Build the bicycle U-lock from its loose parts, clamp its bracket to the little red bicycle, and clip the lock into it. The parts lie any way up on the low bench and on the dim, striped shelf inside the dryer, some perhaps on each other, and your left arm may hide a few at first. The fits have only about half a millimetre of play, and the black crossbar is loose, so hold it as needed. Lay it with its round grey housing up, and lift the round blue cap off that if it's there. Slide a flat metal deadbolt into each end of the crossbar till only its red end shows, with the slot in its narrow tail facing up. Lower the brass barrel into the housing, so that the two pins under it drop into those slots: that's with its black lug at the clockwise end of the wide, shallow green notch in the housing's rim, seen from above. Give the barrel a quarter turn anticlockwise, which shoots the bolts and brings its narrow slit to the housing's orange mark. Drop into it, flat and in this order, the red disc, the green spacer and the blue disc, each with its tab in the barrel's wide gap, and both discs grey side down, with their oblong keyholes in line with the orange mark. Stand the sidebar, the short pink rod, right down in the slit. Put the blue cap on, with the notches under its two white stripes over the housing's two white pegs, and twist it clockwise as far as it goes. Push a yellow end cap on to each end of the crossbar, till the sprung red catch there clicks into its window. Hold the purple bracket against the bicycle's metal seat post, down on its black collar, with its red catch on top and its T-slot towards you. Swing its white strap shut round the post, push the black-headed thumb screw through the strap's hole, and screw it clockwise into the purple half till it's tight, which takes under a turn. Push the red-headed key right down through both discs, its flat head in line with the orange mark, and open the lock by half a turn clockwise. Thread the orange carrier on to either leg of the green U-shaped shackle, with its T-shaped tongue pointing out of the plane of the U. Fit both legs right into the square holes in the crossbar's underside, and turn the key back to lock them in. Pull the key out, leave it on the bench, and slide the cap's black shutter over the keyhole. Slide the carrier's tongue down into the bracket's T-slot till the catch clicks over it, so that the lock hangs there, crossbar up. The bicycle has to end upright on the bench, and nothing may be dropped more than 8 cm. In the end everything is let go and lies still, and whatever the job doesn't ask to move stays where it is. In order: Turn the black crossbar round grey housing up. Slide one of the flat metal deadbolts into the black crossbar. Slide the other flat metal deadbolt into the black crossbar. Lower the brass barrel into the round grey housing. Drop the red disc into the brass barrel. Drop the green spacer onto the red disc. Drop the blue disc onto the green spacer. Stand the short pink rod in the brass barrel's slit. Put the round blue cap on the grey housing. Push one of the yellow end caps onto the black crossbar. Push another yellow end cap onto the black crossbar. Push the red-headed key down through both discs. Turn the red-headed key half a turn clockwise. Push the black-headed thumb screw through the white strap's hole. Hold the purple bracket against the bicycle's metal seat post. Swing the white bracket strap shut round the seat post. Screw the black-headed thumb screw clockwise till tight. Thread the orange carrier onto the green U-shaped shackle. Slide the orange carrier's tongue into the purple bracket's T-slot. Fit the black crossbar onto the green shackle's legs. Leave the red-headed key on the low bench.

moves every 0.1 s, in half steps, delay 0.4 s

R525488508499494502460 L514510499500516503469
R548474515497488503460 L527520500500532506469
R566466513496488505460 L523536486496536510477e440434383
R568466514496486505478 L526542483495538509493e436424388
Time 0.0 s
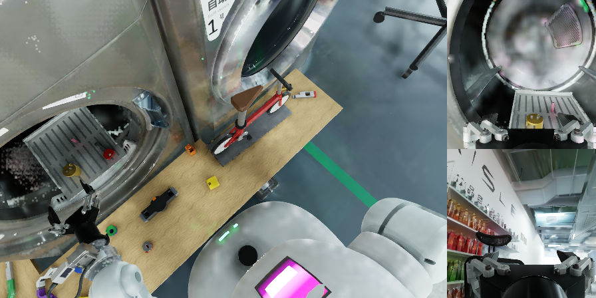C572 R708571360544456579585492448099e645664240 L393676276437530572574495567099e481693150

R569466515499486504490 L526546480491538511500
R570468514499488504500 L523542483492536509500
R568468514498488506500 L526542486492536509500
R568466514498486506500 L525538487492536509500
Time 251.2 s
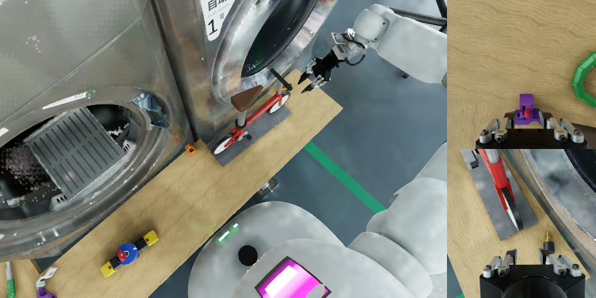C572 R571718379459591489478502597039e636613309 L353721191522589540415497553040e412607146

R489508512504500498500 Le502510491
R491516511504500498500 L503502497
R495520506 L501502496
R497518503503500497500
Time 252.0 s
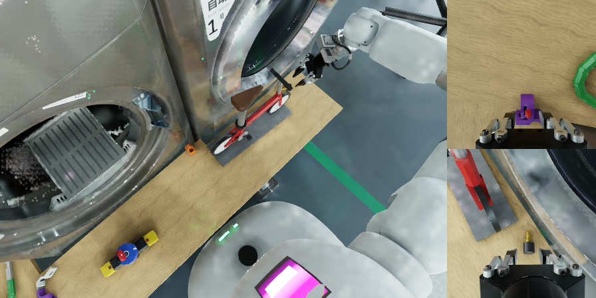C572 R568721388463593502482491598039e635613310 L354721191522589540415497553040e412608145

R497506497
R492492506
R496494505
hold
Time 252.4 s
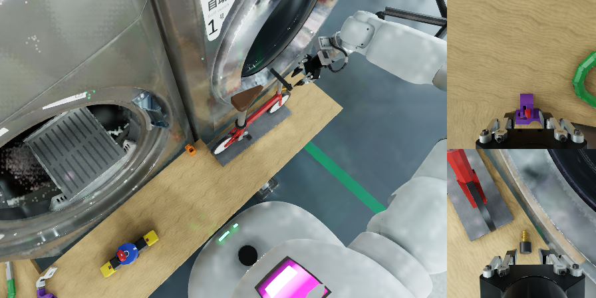C572 R568724389465593504482489598039e634614311 L354721191522589540415497553040e412608145

hold
R497524500507496501500 L502508501
R495548503514494502500 L503514503
R495556493506494500500 L503518505
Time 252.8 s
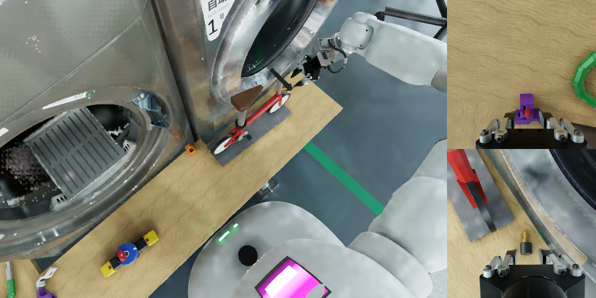C572 R567724389464593504482489598039e634615311 L353721191522589540415497553040e412609145

R492546493 L503518508
R490528502 L503514505
R497514500500500500470 L503514505
R500504500502500501470 L503516508
R500502497500500500480 L503520508
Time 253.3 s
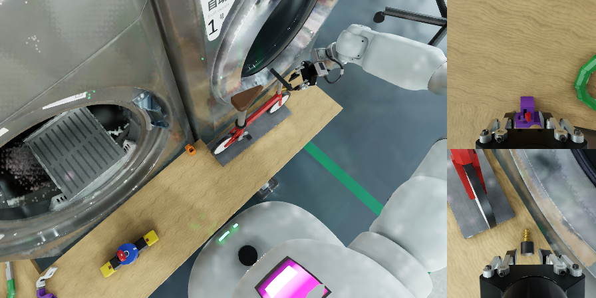C572 R566732390463593509480483596039e633616312 L354723191522589540415497552040e412609146

R500502497500500500485 L503520508
R500502497500500500485 L505518507e500518503
R500502497500500500485 L505516507e500518500
L507520501
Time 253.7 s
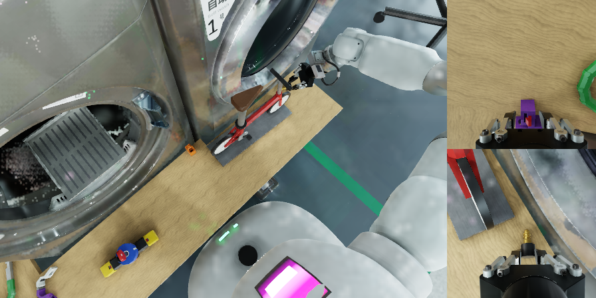C572 R565735391463592509479482596025e631617313 L354726192522589540415497552040e411611147

L507522495
L503512505
L502506507501500498470
L499502507503500500470
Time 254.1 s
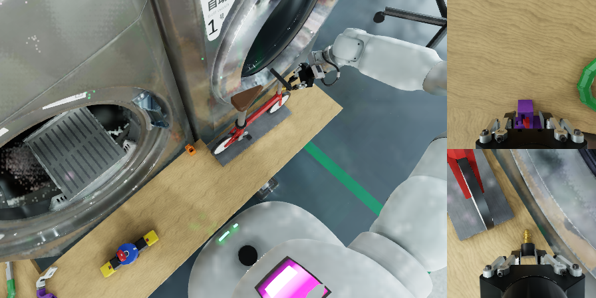C572 R565735391463592509479482596025e632616313 L354729193522589541415497553040e411613148

L502502504500502500479
L503500503500502500486
L502500504500500500486
L502502504500500500486
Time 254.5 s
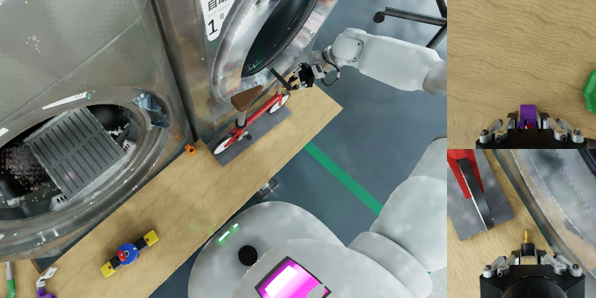C572 R565735391463592509479482596025e632616313 L355731193522589541414497552029e411614149

L502502501
hold
hold
hold
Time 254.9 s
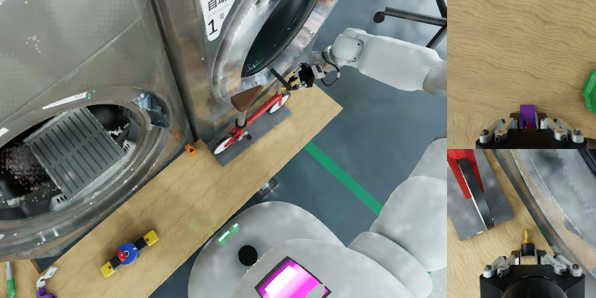C572 R565735391463592509479482596025e632616313 L355731193522589541415497552025e411614149

R501484498 L502474501
R501466498 L502448501
R502450504 L511436521
R502444507506500502490 L523440534504500501490
R507446501509500505490 L538448547507504501490
R508446497510500506490 L541456550506504502490
R515448492512500505490 L546460551506502502490
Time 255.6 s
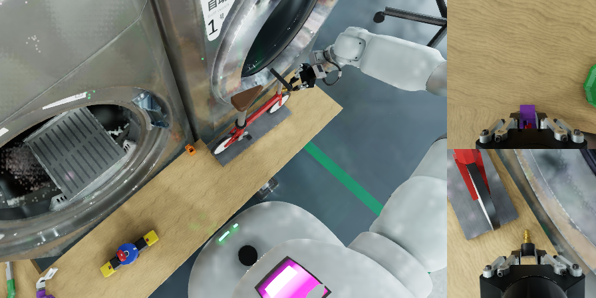C572 R566732388464593508479484596025e633615311 L357727193523589539415499553025e412611145

R518450489513500506490 L547460552506502500490
R520452486513500506490 L546462551506502500490
R522452487514498505490 L547464549504504501490
R519452487516498506490 L548464548504504501490
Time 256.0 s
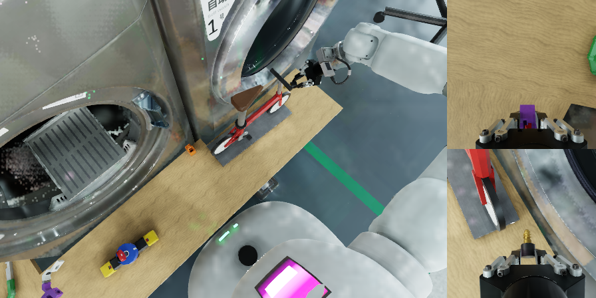C572 R568723386462592511479479596025e639613305 L365720200524589538417499555025e416608137

R519452485515500508490 L548464548
R522452484513500506490 L548466548504504498490
R520452486514498505490e525468447 L550468549504504498490
R520452486516498506490e522466448 L550470546503504500490e508508488
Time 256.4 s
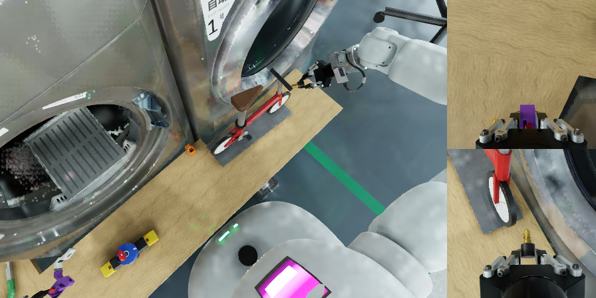C572 R572716382459589518478471593025e647610295 L375714209525589538418498557025e419608131

R519446487516498506490 L551472548
R523452486516500506490 L558484540501504498490
R522454484514500505490 L556486539
R521456482514500505490 L551480545501504498490
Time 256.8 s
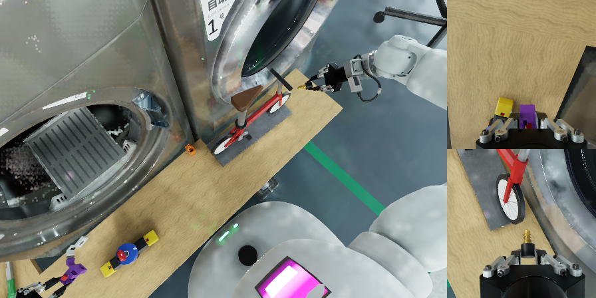C572 R577709377456586525478463590025e653605284 L385709219526589539419498559025e421608129

R519454482516498506490 L553478549503506500490
R518456476516498506490 L550480552502506501490
R514456475516500506490e507474437 L553480552
R504460471517500507490e505472440 L553482552502506501490
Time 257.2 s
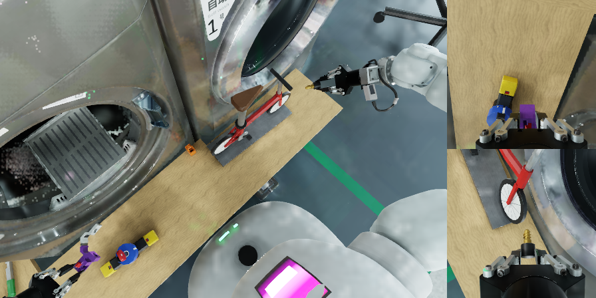C572 R581701373453582532479454586025e657601273 L396706227527588538420498561025e421609128

R500464470519498506490 L554482550503508500490
R493470465516498506490 L554484550501506498490
R488472465516498506490 L553488549500506500490
R478476465516498506490 L554488550500506500490
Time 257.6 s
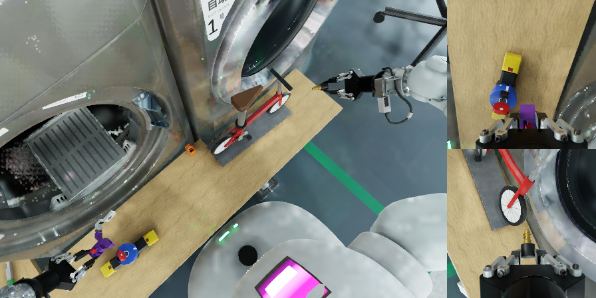C572 R583693367449576540480445581025e659597260 L407703236528588538422498562025e419607131

R472480465516498506490 L556488549500506500490e482500535
R468486467516498506490 L556488549500506500490e483502538
R468490469513500506490e496488478 L560496544498506499490
R465492470513498506490e496486486 L561496543498506499490
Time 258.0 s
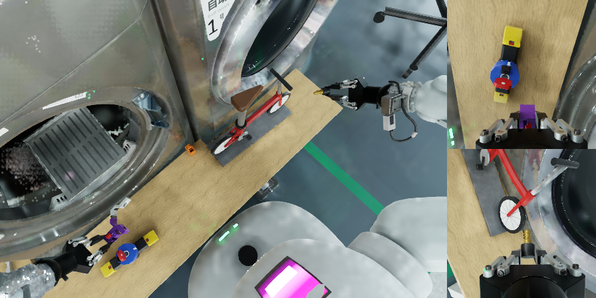C572 R581688360446569547481435574025e659594249 L417700246529588538424498565025e416605137

R464494468512498505490 L558490549500506500490
R464496468512498505490 L558488549500508500490
R461494471513498506490 L557488547500508500490
R461496474513498506490 L556490549500506500490
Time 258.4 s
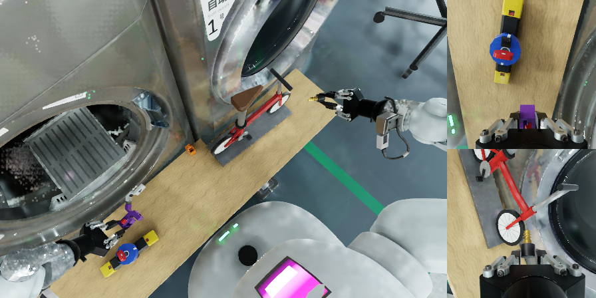C572 R576687353443563553483428568025e659593243 L426698255530588537425497567025e413605143

R460496476513498506490e501500511 L558490549498506499490
R455498482513498506490e502504525 L558490549498508499490
R451502483514496505490 L557490550500508500490
R450502490516496506490 L556490549
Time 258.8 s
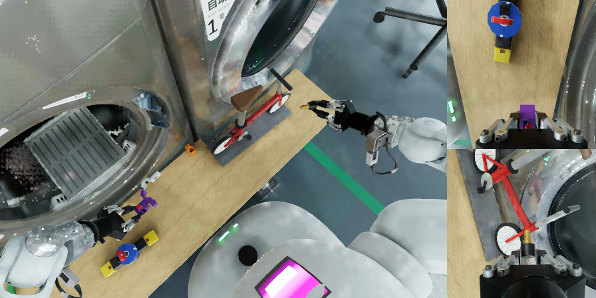C572 R568686346440556558484421560025e659592241 L438696265531588536428497569025e409603154

R450504496515498508490 L556490549500506500490
R452506509515496508490 L558490549501506498490e497476570
R454510519513496506490 L557490550500506500490e502470574
R462514531512498505490e494530585 L551486551500508503490
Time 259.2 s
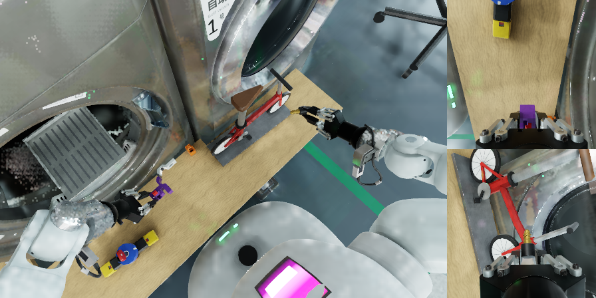C572 R559686343438547563486415551025e659595246 L448694275533588535430498571025e407601166

R462514531512496505490e489526591 L552482553502506501490
R462518525510496504490 L556486552500506500490
R462520522509498502490 L557490550500506500490e516464578
R461526511504498501490 L557490550e521456579
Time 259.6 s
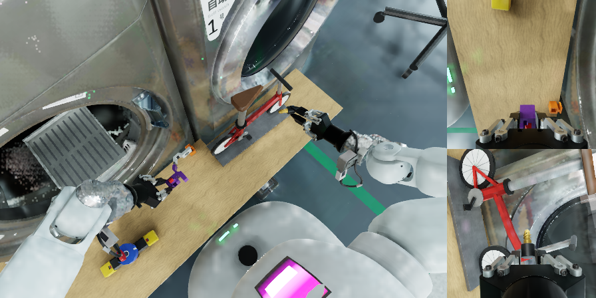C572 R551688345435538566490410542025e660602257 L460693284535588534432498573025e407598179

R460530500 L550484552502508504490
R474516499 L531486535503506503490
R487502502 L530492529
R498494509 L532494531500502500490e526460549
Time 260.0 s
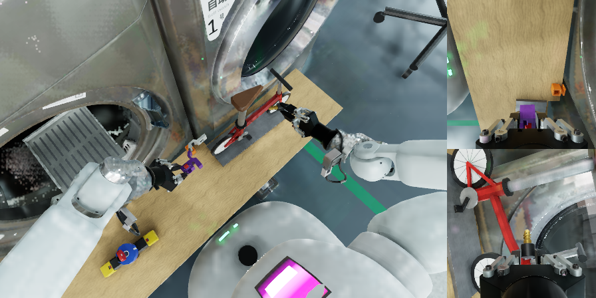C572 R545691349434533568492407537025e658607272 L469691293536587533434499575025e408596191

R498494509 L536494532e532450555
R498492509 L514490523
R499492510 L514490520
R499494507 L515498519
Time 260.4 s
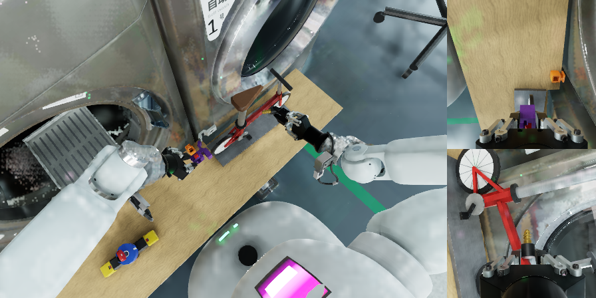C572 R540695348433533567491408537025e655610281 L478690301537587533436499576025e411591202

R499496504 L517498517e523468528
L517498515e526462528
L507494517
L508492518
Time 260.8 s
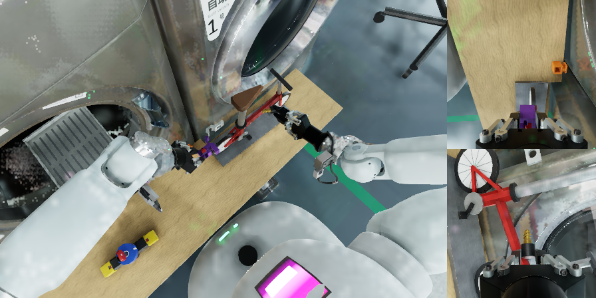C572 R540695349434533567491407536025e654610281 L482689304536587532437498577025e415586210

L509496514
L512498513e520478520
L508498509e517478515
L499494507
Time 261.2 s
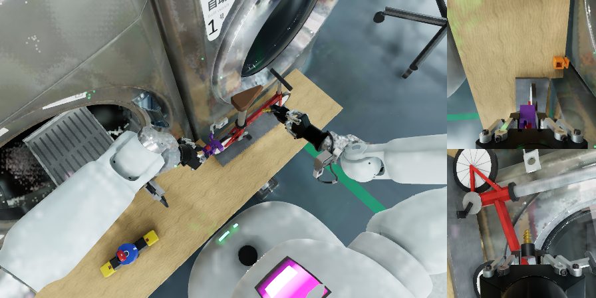C572 R540695349433532567492407536025e654610281 L485690307536588532437498577025e419582214

L498492509
L498494506
L499494504
L500496503
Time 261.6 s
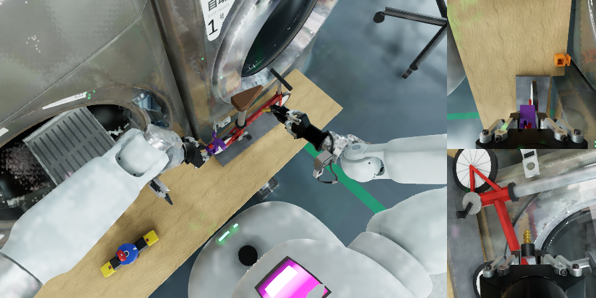C572 R540695349433532567492407536025e654610281 L487690308536588532437498577025e421580217

hold
hold
hold
hold
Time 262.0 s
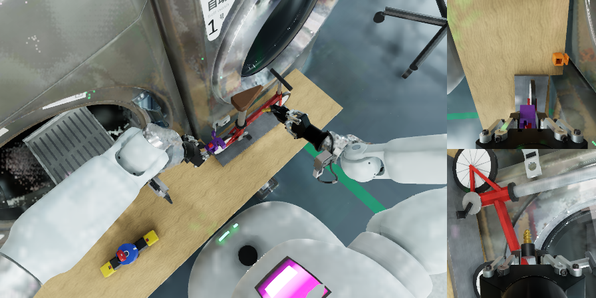C572 R540695349433532567492407536025e654610281 L486690308536588532437498577025e422579218

L517504515500502500490
L534510528497504500490
L547514531
L549516529
L532514518
L526512512
L524510515500502500490
L525510517
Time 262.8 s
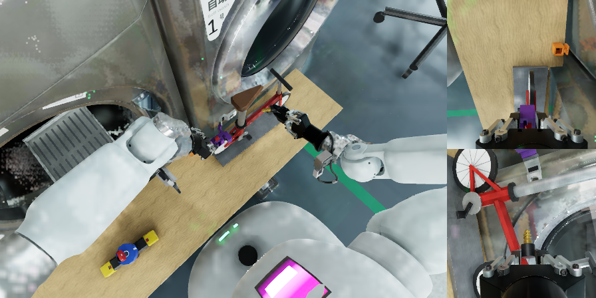C572 R540695349433532567492407536025e654610281 L492690314537588531438498578025e425580223

L516508509e514500518
L513506506500504500490e512500516
L509506508
L511506509
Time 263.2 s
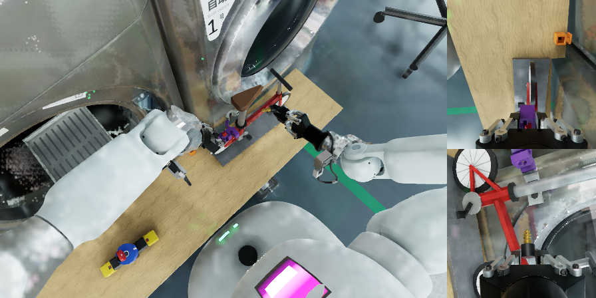C572 R540695349433532567492407536025e654610281 L497691318537588531438498579025e427582228

L515508508
L515508508499502502490
L513508506
L509504502
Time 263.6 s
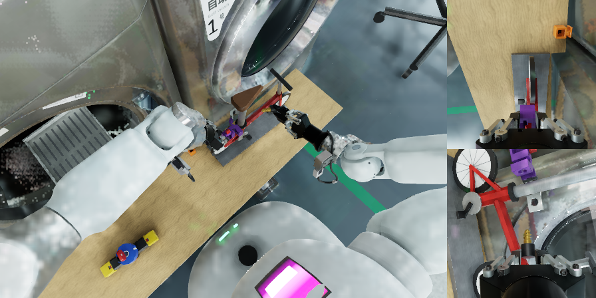C572 R540695349433532567492407536025e654610281 L500692320538587531440498580025e430582231

L504504498
L501504498
hold
L500504497
